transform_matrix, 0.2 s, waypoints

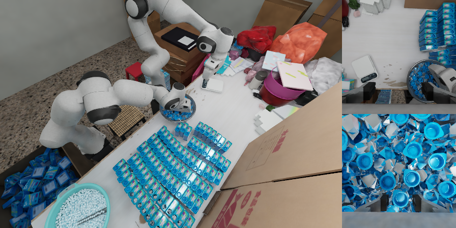R 281 250 94, 0 0 -100, 84 55 -1, 42. L 360 491 341, -1 -2 -100, 2 -100 2, 78. Camera 623 -193 957, -36 39 -85, 74 68 0
right matrix: -0.549 0.836 -0.004 0.281 0.836 0.549 -0.004 0.250 -0.001 -0.005 -1.000 0.094; gripper: 0.042
left matrix: 1.000 0.025 -0.006 0.360 0.024 -1.000 -0.020 0.491 -0.006 0.019 -1.000 0.341; gripper: 0.078

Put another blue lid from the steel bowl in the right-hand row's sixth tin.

right matrix: -0.549 0.836 -0.004 0.281 0.836 0.549 -0.004 0.250 -0.002 -0.005 -1.000 0.094; gripper: 0.037
